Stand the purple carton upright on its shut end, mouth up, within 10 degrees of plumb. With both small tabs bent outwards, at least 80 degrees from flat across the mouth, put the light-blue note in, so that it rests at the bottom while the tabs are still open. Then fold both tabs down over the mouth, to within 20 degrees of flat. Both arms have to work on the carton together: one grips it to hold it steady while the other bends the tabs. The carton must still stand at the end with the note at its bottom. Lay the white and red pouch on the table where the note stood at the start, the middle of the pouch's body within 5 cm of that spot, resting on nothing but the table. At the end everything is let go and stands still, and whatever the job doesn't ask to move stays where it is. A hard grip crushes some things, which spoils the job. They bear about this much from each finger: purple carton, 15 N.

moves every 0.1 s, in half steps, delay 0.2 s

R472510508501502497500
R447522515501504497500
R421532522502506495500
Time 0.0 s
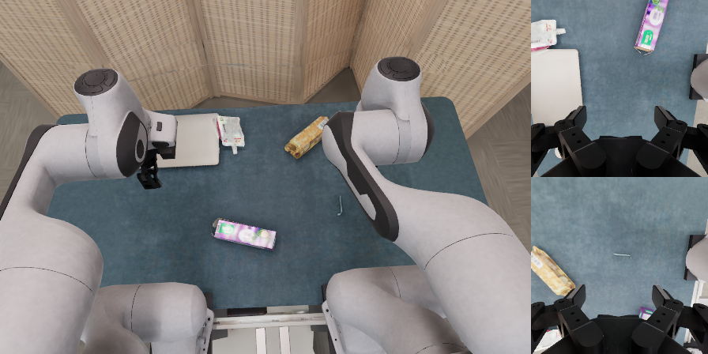C566 R559698345502600498506498400085e564611229 L434695339501600500504500400085e440611221

R402546521500508496500
R397556519498508496500
R399560518496508497500
R401562514496510497500
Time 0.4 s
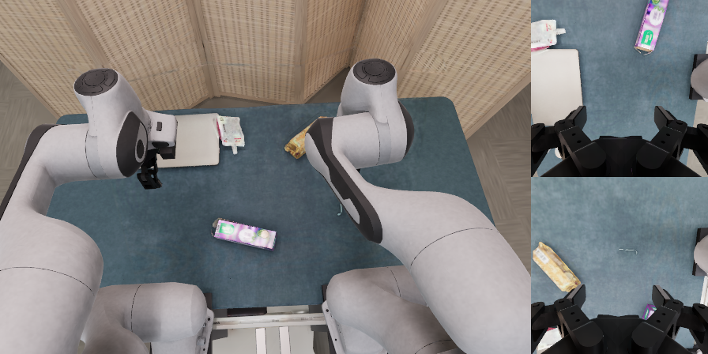C566 R550700347506600501504501400085e563610231 L434695339501600500504500400085e440611221

R402560512496510497500
R401558510496510497500
R399556506496510497500
R397556503496510497500
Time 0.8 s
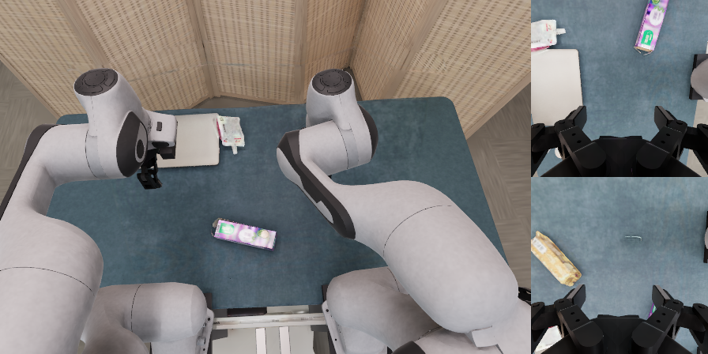C566 R537707349510599502501502400085e561607238 L434695339501600500504500400085e440611221

R398558500496510497500
R400560495496512497500
R401562489496512497500
R405564488496510497500
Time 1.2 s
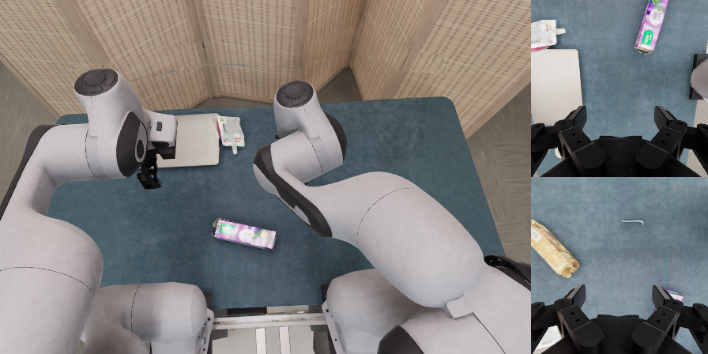C566 R524714349513599503497504400085e558605245 L434695339501600500504500400085e440611221

R408566481497510495500
R411566477497510495500
R415566473498510492500
R419568468498508492500
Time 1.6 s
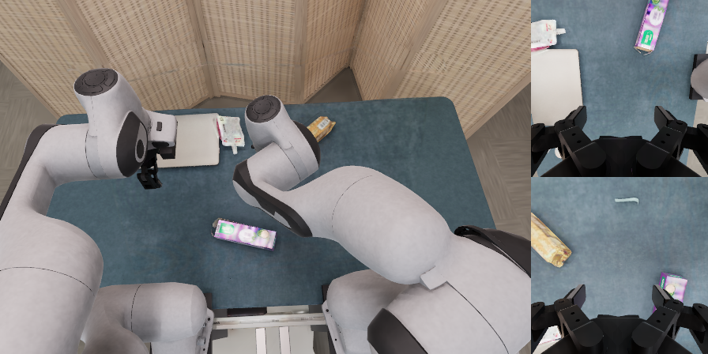C566 R511722346515599503492504400085e555604252 L434695339501600500504500400085e440611221

R424568464501508493500
R425570461501508493500
R430570454501508493500
R431570448499508494500
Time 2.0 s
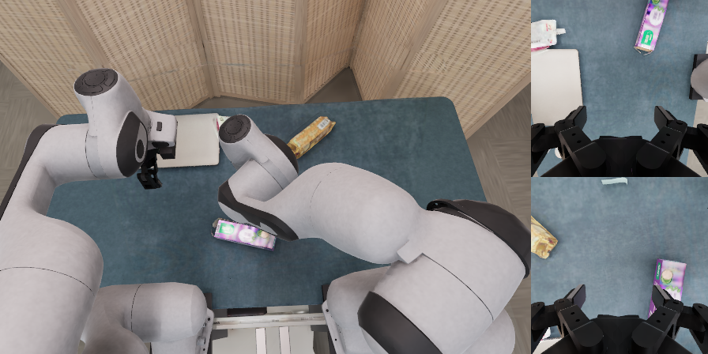C566 R500730340519598504488506401085e552604260 L434695339501600500504500400085e440611221

R432570446499508494500
R437568441499508494500
R439570437499508494500
R444566437497508495500
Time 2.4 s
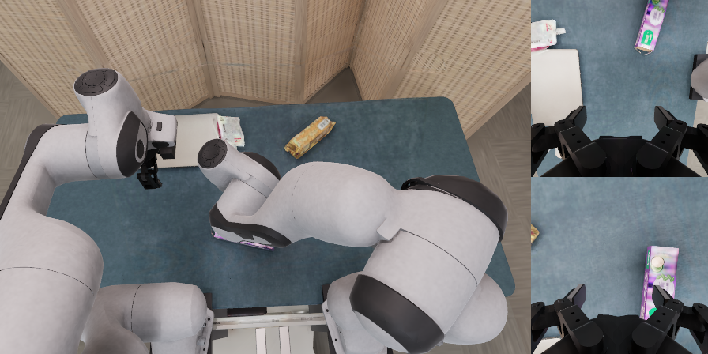C566 R491738332523597505485509402085e549604267 L434695339501600500504500400085e440611221

R457554453498506496500
R462546459496506497500
R468540465
R471536468499504498500
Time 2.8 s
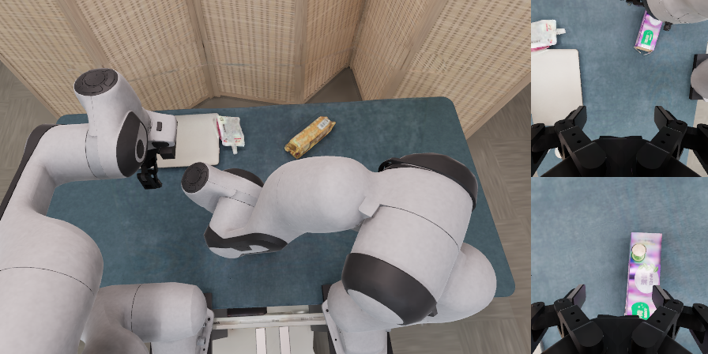C566 R485745324525597505482510402085e546606275 L434695339501600500504500400085e440611221

R474534469
R478532471499502498500
R480528475
R481526478498502496500
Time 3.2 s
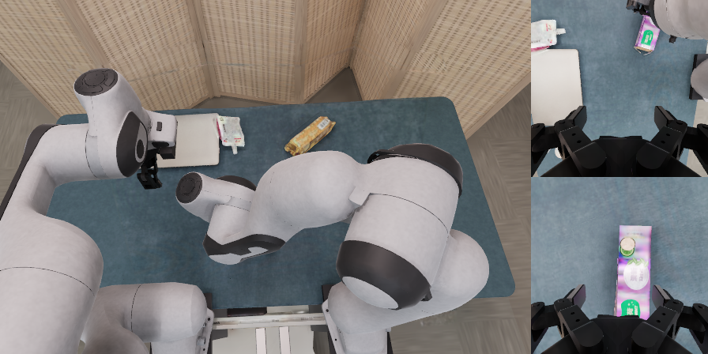C566 R482749320526596505480511403085e544607279 L434695339501600500504500400085e440611221

R482526480
R482526480
R485524481
R488522486
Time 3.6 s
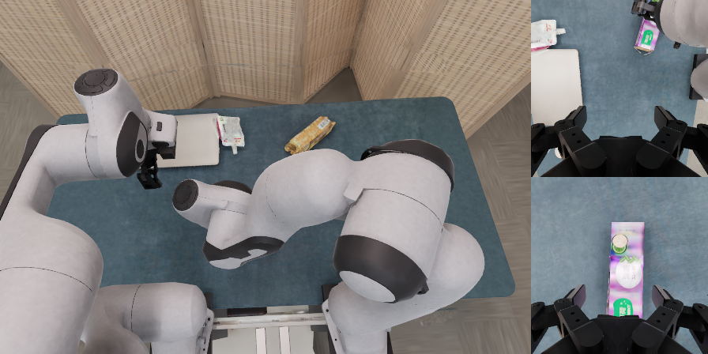C566 R481751317527596506480511403085e543608281 L434695339501600500504500400085e440611221

R490518490
R492514493
R493514495
R493512495
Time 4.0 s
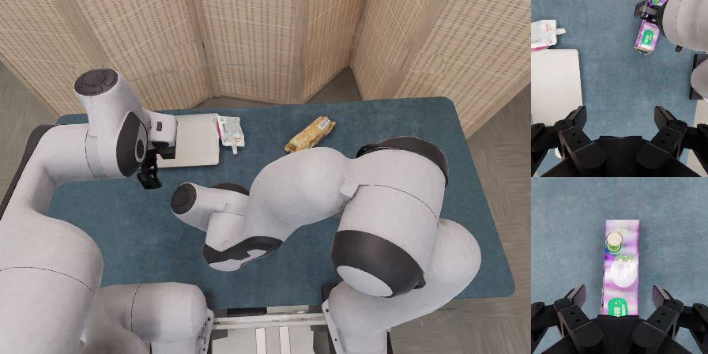C566 R480752315527596505480511403085e542608283 L434695339501600500504500400085e440611221

R493514495
R493512495
R495510496
R499506498
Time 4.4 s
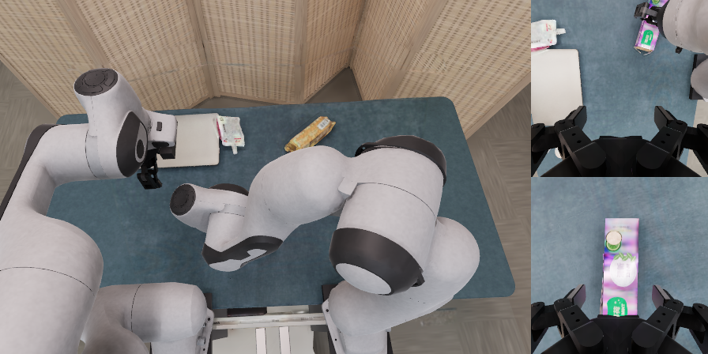C566 R479752315527596505480511403085e542609284 L434695339501600500504500400085e440611221

hold
R503498505
R503496505
R503496505
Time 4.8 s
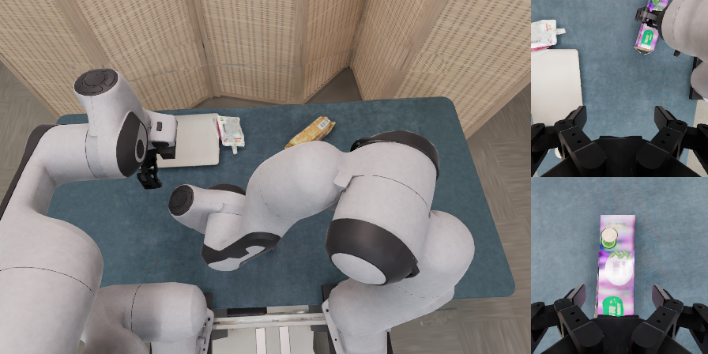C566 R478754314528596504479510403085e541610286 L434695339501600500504500400085e440611221

R504496503
R504496503
R503496501
R503496501
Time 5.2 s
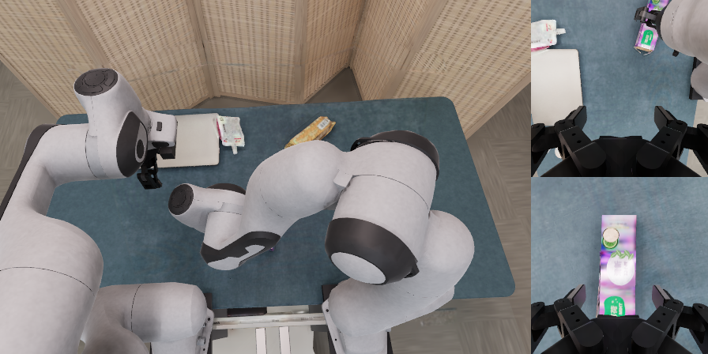C566 R478754315528596504479510403085e541610286 L434695339501600500504500400085e440611221

R503496501
R508516502502502499500
R513530502
R514542501
R513550495
R510550490495504503500
R505546488495504503500
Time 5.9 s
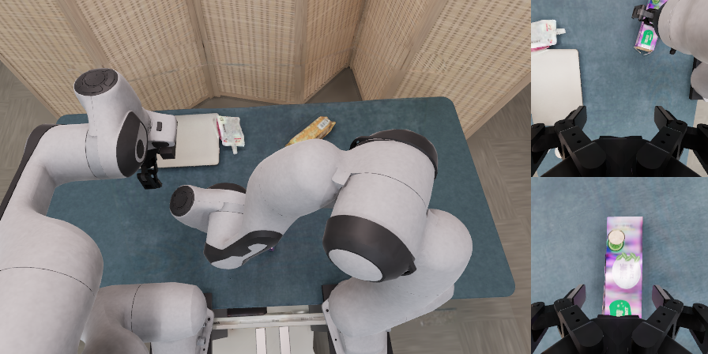C566 R480755317529595506479513403085e540610288 L434695339501600500504500400085e440611221

R503540489495502503500
R501536488
R499534489
R499532489
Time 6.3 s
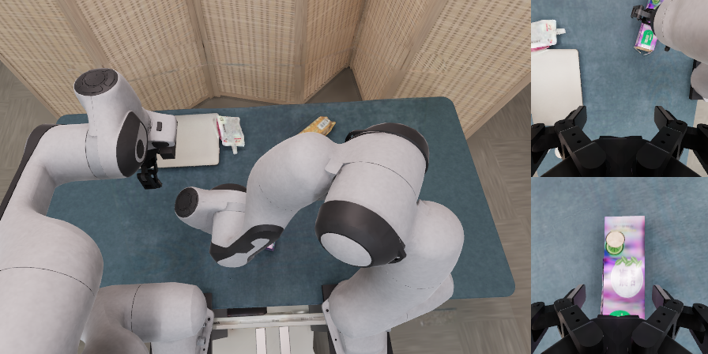C566 R482760316530595505479512403085e539612292 L434695339501600500504500400085e440611221

R497528490
R497522490498502505500
R495518491498502505500
R495514491
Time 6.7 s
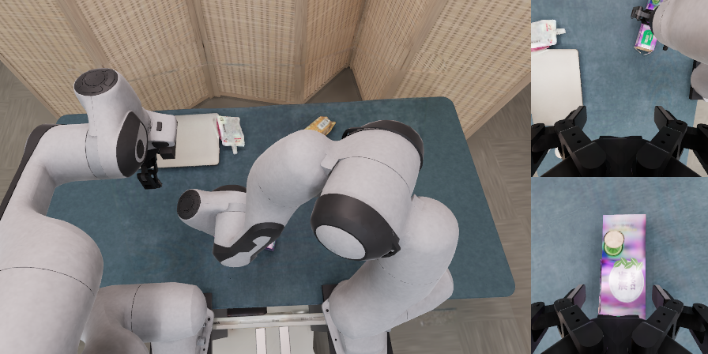C566 R483763316531595505479512403085e538613294 L434695339501600500504500400085e440611221

R495514491
R494512489
R497512490
R501510493
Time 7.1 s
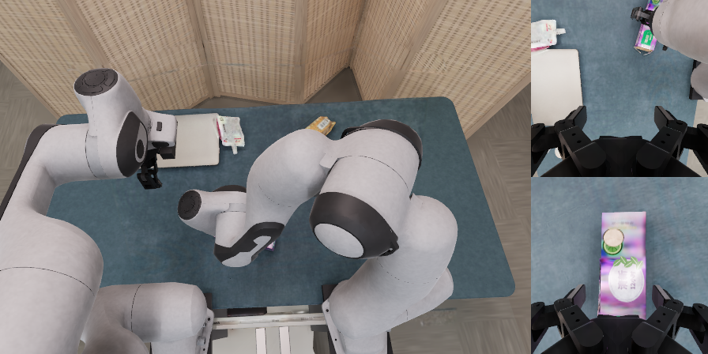C566 R482764316530595505478512403085e537614294 L434695339501600500504500400085e440611221

R503506496
hold
hold
R499496503
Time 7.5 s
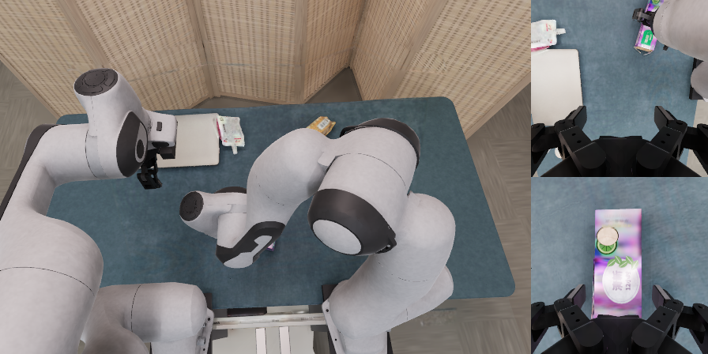C566 R482765315528596504478511403085e537614295 L434695339501600500504500400085e440611221

R499496503
R499496503
R499496503
R499496503
R499496503
R499496503
hold
R499496503500500500468
R499496503500500500468
R499496503500500500470
R499496503500500500486
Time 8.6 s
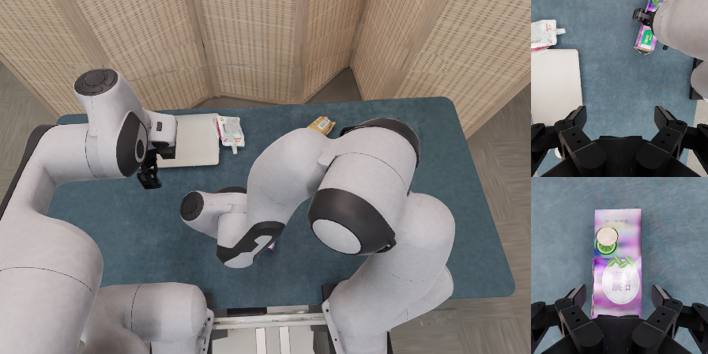C566 R482765315528596504478511403076e537614295 L434695339501600500504500400085e440611221

hold
hold
hold
hold
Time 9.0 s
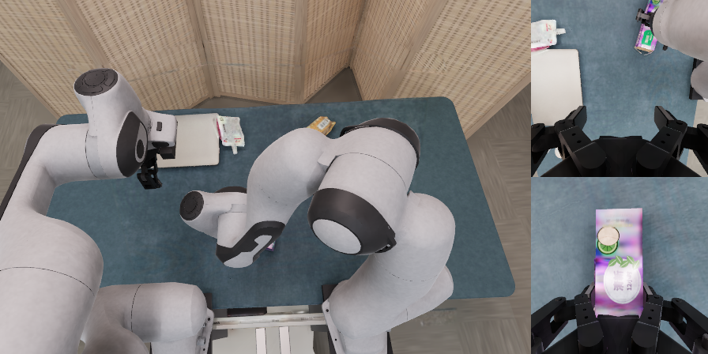C566 R482765315528596504477511403054e537614295 L434695339501600500504500400085e440611221

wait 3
R501486497
R502474499
R502464499
R504456500
R508464498
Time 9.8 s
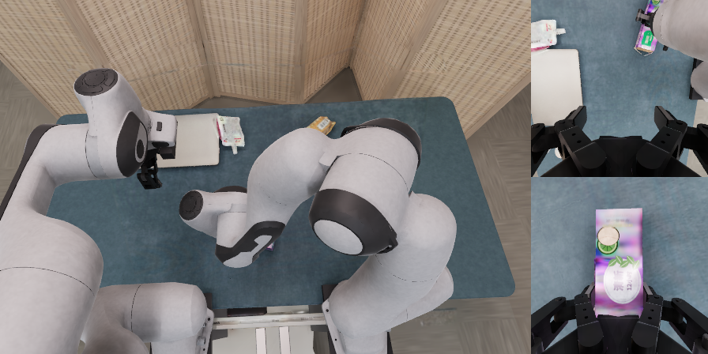C566 R482764315528596504478511403054e538614295 L434695339501600500504500400085e440611221

R509476495
R510488493
R512496489
R514500488
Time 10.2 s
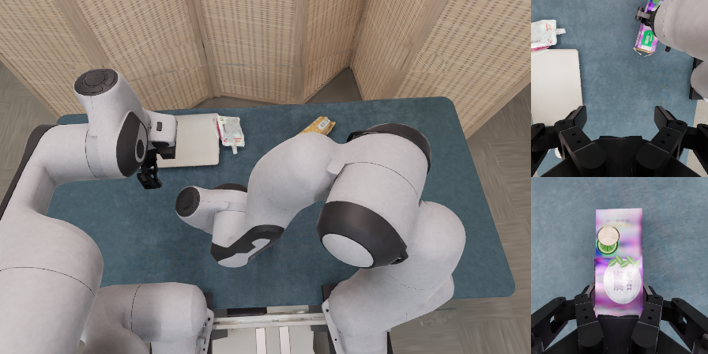C566 R481759317528596505478512403054e539612291 L434695339501600500504500400085e440611221

R514500488
R511498492
R507498496
R504496500
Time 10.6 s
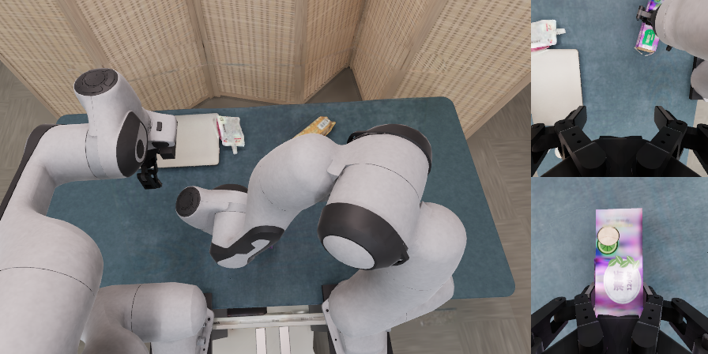C566 R481759315528596504478511403054e539611290 L434695339501600500504500400085e440611221

hold
hold
hold
hold
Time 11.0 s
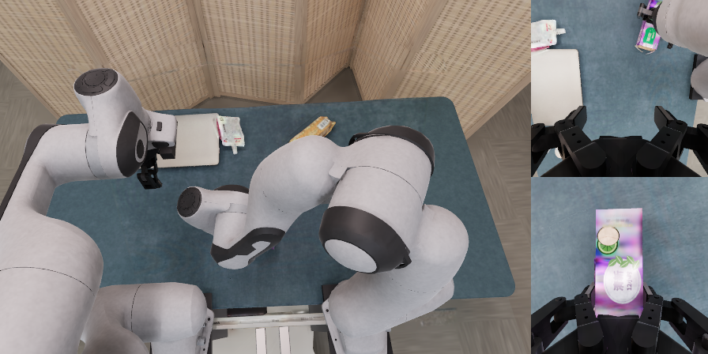C566 R483759315529596504478511403054e540611289 L434695339501600500504500400085e440611221

hold
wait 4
R495490516489498513500 L500500500500500500460
R496476534479496525500 L500500500500500500460
R498460556477494537500 L500500500500500500460
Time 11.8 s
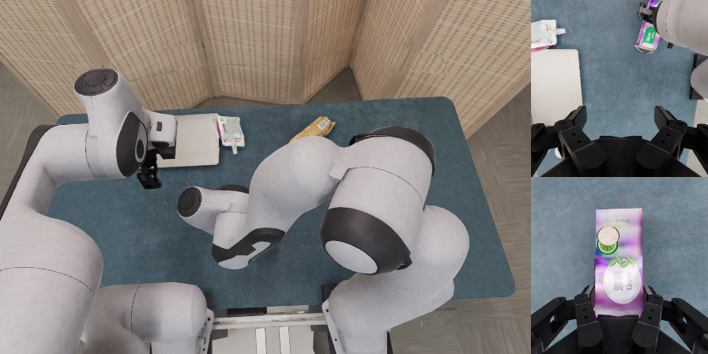C566 R482759315528596503478510403054e540611289 L434695339501600500504500400084e440611221

R505450572482496542500 L500500500500500500460
R510446574489496542500 L500500500500500500460
R510448565493496542500 L500500500500500500460
R505450556496496543500 L500500500500500500472
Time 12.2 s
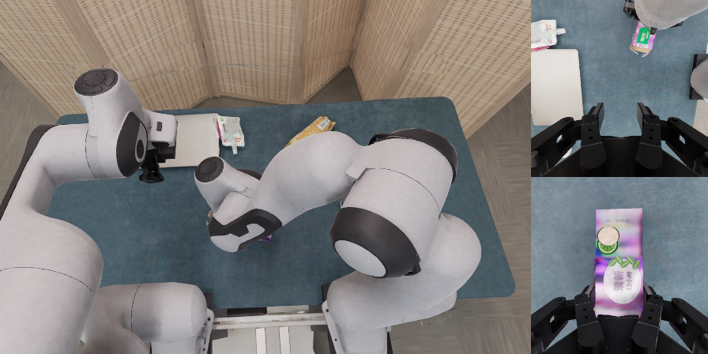C566 R481754322510599489479491403054e545609286 L434695339501600500504500400035e440611221

R503452553496498543500 L500500500500500500488
R504456554499498544500
R502456555500500546500
R505460556500500547500
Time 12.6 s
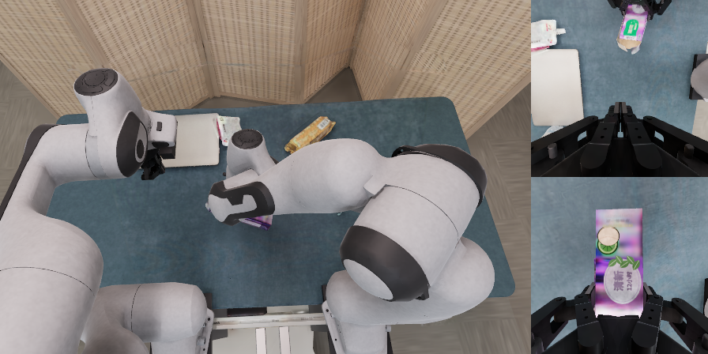C566 R481747331485597483483481403054e548606279 L434695339501600500504500400001e440611221

R507462555501500549500
R507466551501500549500
R503468548502498551500
R500472546504498550500
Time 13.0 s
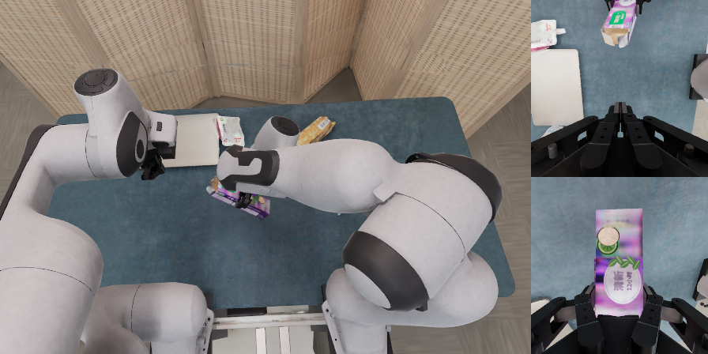C566 R481741339460590484489478403054e549605276 L434695339501600500504500400001e440611221

R497474545505498552500
R494478544506500554500
R492486545506498554500
R493496542508498553500
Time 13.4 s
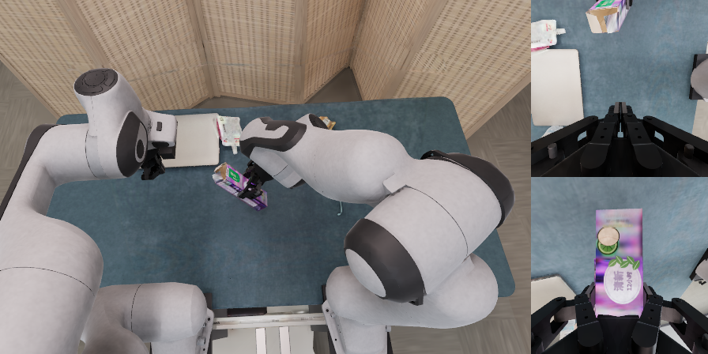C566 R482737345438578488494480402054e551605278 L434695339501600500504500400001e440611221

R494508540506498554500
R493520538507498555500
R493526538508498557500
R491532539507498555500 L524518510501498493499
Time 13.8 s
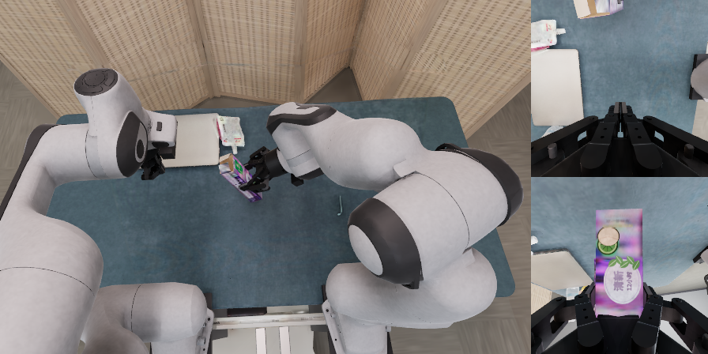C566 R482734350421561493500487401054e554606283 L434695339501600500504500400001e439611221

R491536539508498553500 L546536518503496485499
R489534535505498543500 L553540522502494483499
R489536535505498543500 L566556526502494478499
R488536533506498545500 L572566529500492475499
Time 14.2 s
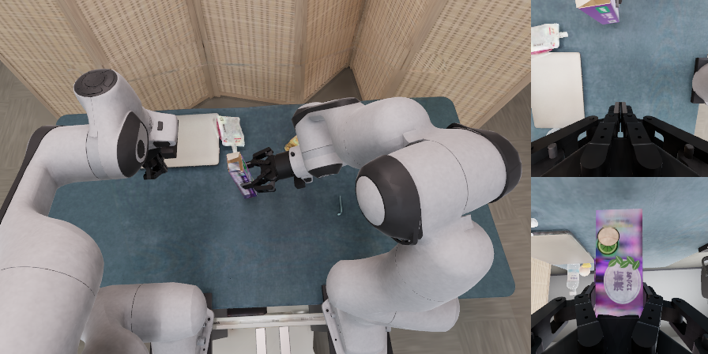C566 R483736352409540495504495400054e560610296 L437696340504600502505502400001e439610222

R489532531505498538500 L564560527499492478499
R491540525499500528500 L567564528499492478499
R494546519496500518500 L571564530500490475499
R493540513494498510500 L563556528499492478499
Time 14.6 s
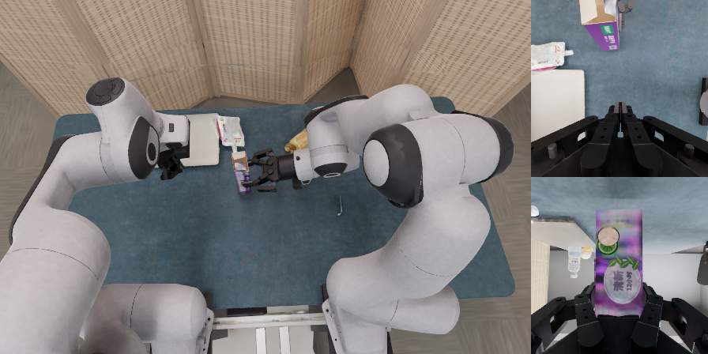C566 R482738355403524496505502400054e565617308 L446703344514599504507503400001e438609226

R494534510495498507500 L563558528499492478499
R495530507496498505500 L560556527499492478499
R497530506496498505500 L558554528500494479499
R497528506496498505500 L542544518500496484499
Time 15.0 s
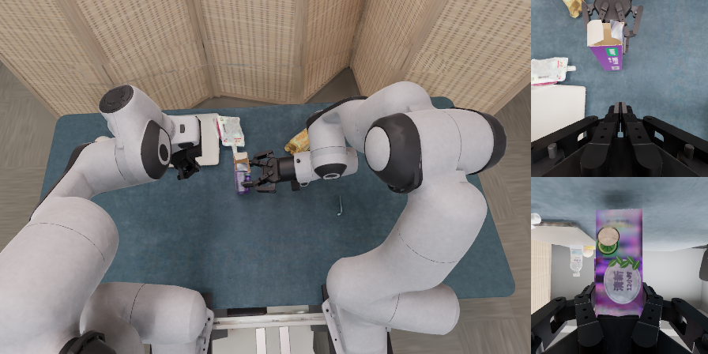C566 R482742356402520497504502400054e568621314 L455709347524597505511503401001e436607232

R497528506496498505500 L535540518500498487499
R497528506496498505500 L531536515501498488499
R497528506493498504500 L528532514501498488499
R497528506493498504500 L527532513501498488499
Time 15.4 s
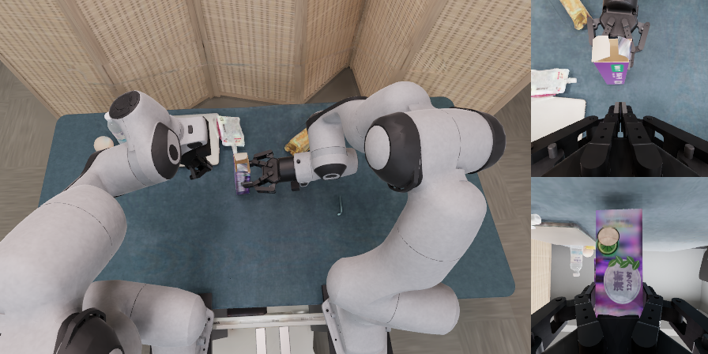C566 R482742356402520497504503400054e568622315 L461714350531595506514502401001e435605238

R497528506493498504500 L524530512502498490499
R497528506495496503500 L522528511502498490499
R497528506495496503500 L519528510501498493499
R497528504495496503500 L518528508501500493499
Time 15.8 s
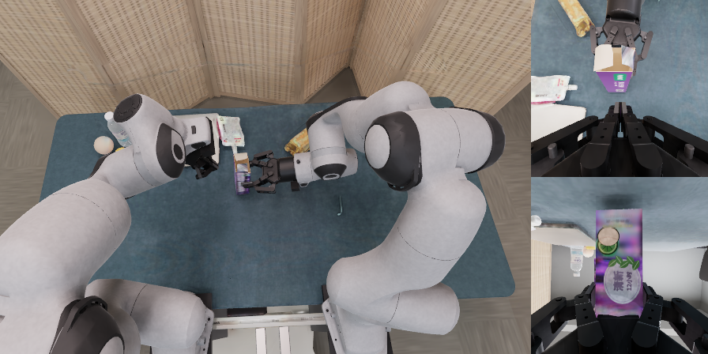C566 R482743356402519497504502400054e568622315 L465717351535593508515502401001e435604241

R496528502495496503500 L516526509501500493499
R495524496495496503500 L513524507
R496516493496496502500 L507520505
R496504493 L505518504
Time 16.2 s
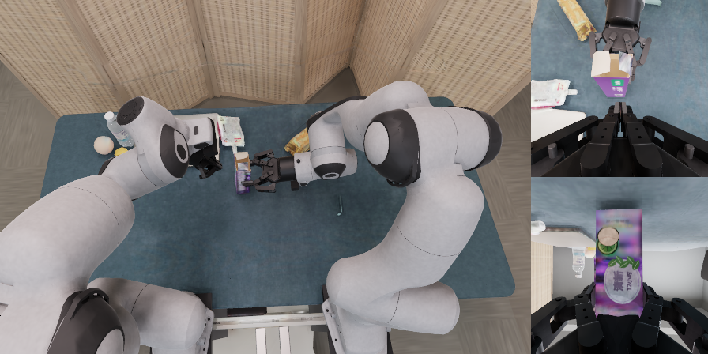C566 R482745358402519497503501400054e569624317 L467718352538592508516502401001e434604244

R502500495 L505514504
R502500495 L505514504
R502500495 L505514504
R502500495 L504514503
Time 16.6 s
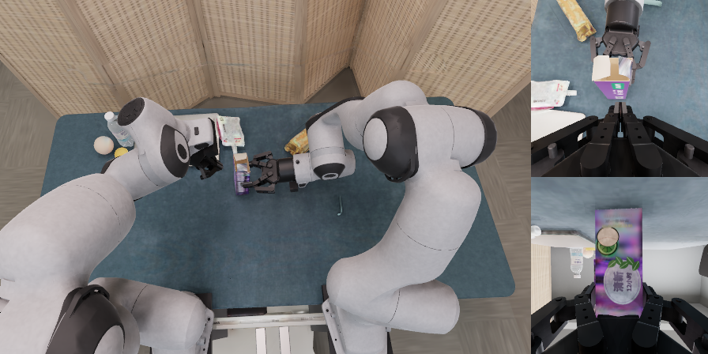C566 R481746358401516496505500400054e569627320 L467719352538592508516502401001e434604245

R502500495 L503512501
R502500495 L500506500
R502500495
R502500495
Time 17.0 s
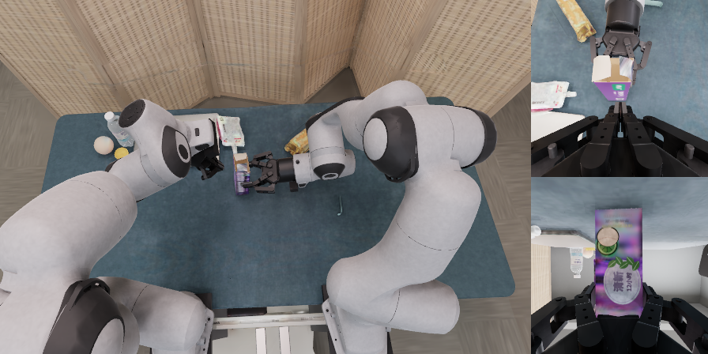C566 R481746358401516495505500400054e569626320 L468721353539592508516502401001e434604246

R502500495 L500494500
R502500495 L500494500
R502500495 L500496500
R502500495 L500496500
R503500496 L500496500
R504500495 L500496500
R504500495 L500496500
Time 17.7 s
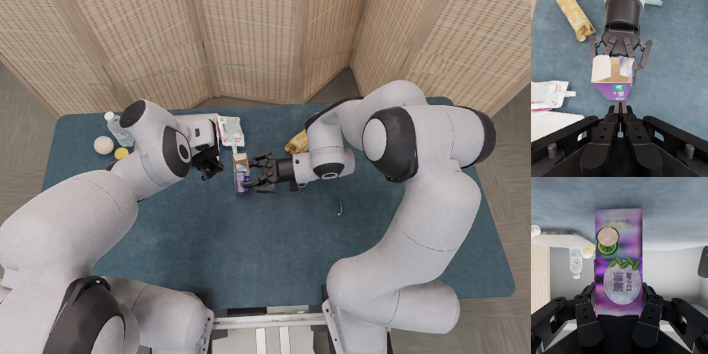C566 R481746358402517495505501400054e569626320 L468721353539592508516502401001e434604247

R504500495 L500496500
R503500496 L500496500
R503500496 L500496500
L500496500
L500496500
L500496500
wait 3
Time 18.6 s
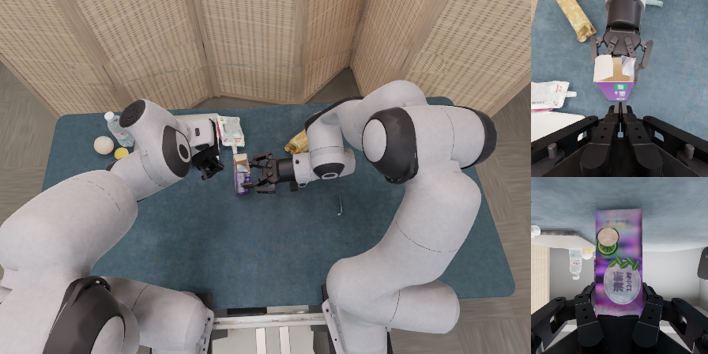C566 R481746357402518495505501400054e568626319 L468721353539592508516502401001e434604247

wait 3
L509502500
L518504504
L528506505500498500499
L534508509
L531510511
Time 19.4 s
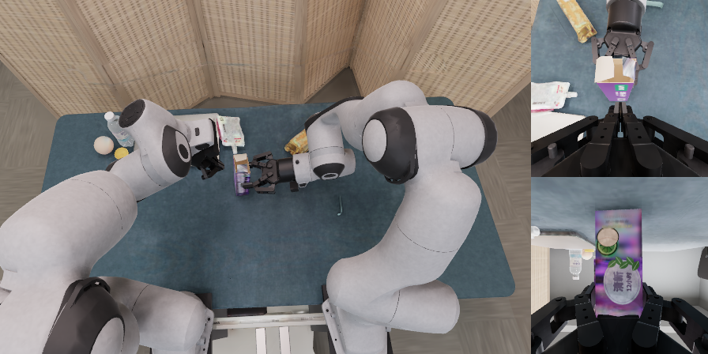C566 R481746357402518495505500400054e568626319 L468721353539591509516502401001e434604247

L526512511
L523514513501498502499
L523514513
L523516513
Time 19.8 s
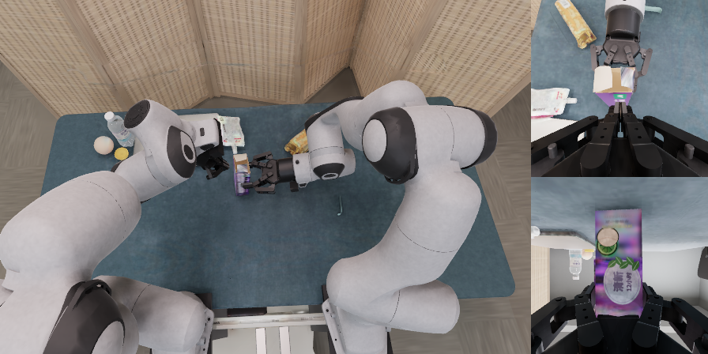C566 R481746357402518495505500400054e568626319 L472720353540591509515503401001e434604247

L522518511
L520518512
L520518512497496504499
L521520514497496504499
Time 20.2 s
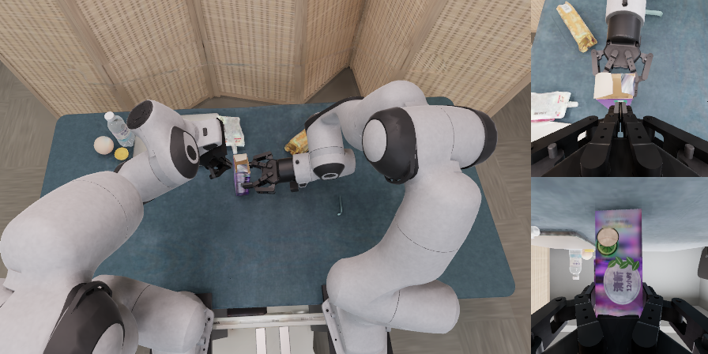C566 R481746357402518495505500400054e568626319 L474720354541591510515504401001e434604247

L518520513496496505499
L514520513496496505499
L511520512496496505499
L510518515497498504499
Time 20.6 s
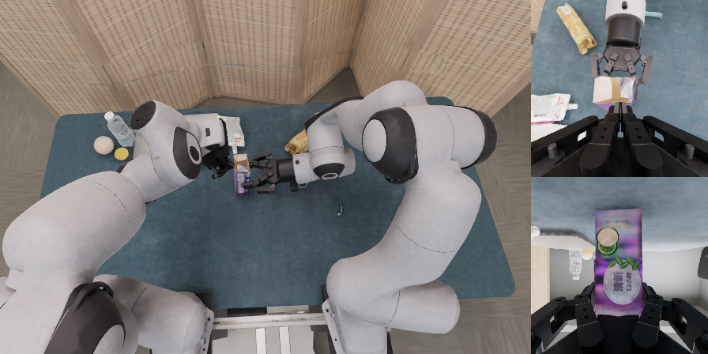C566 R481746357402518495505500400054e568626319 L475720354541591510515504401001e435604247

L510518515
L509516513
L507512510
L504508507
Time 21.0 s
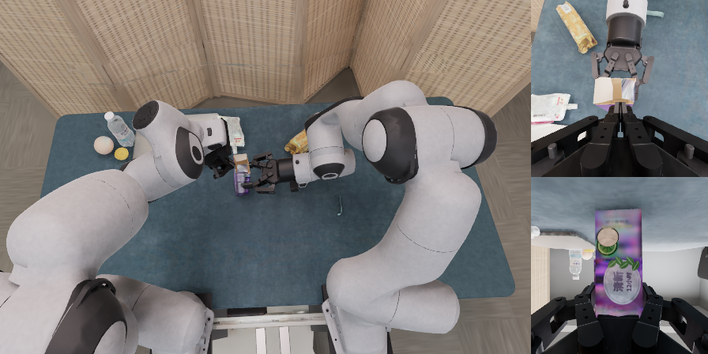C566 R481746357402518495505500400054e568626319 L476721354540591510516504401001e435603249

hold
L497496499
L498496496
L497496495
